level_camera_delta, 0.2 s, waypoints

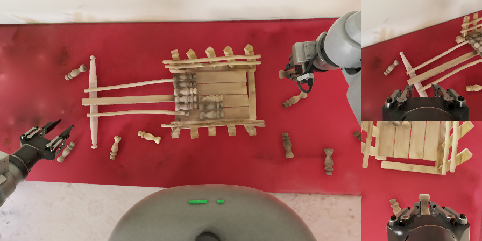R 214 805 221, -15 99 7, -12 -9 99, 15. L -391 717 72, 20 78 59, 92 6 -39, 37. Camera 903, -11 99 11, 99 11 0

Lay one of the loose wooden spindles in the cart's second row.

R466488497499501500485 L480525481490504505500
